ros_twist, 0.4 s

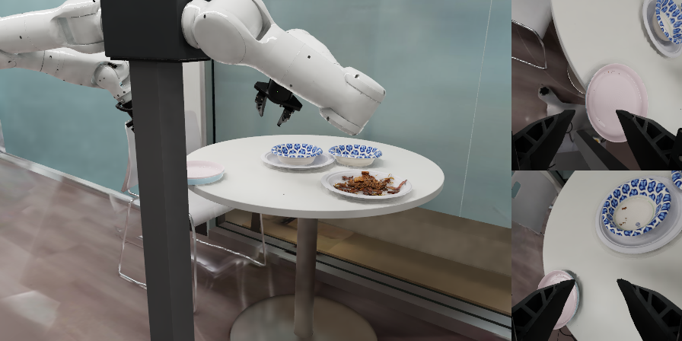R 401 -71 194, 37 48 -80, 23 -88 -42, 49. L 271 249 111, 38 -34 -86, 11 -91 41, 49. Camera -779 -720 444, 82 49 -30, 51 -86 0

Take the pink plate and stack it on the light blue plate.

finished: true
